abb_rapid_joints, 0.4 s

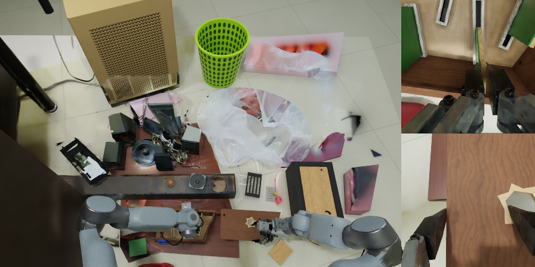R joints 21 36 -119 87 44 17 -20, 320 -232 119, 1 57 -82, 100 -2 0, 69. L joints 0 -64 85 -93 -149 -1 -58, 315 63 80, -1 1 -100, 16 -99 -1, 6. Camera 74 -16 1528, 48 3 -88, 2 -100 -2
T_ROB_R: MoveAbsJ [20.5,35.7,-118.6,87.2,43.5,17.4,-20.4], vmax, fine, tool0;
T_ROB_R: g_MoveTo 68.8;
T_ROB_L: MoveAbsJ [-0.2,-63.5,85.3,-92.9,-149.0,-1.2,-57.6], vmax, fine, tool0;
T_ROB_L: g_MoveTo 5.6;

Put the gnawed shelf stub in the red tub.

T_ROB_R: g_MoveTo 50.4;
T_ROB_L: MoveAbsJ [-8.2,-58.0,82.3,-107.5,-153.3,-4.5,-66.6], vmax, fine, tool0;
T_ROB_L: g_MoveTo 0.0;
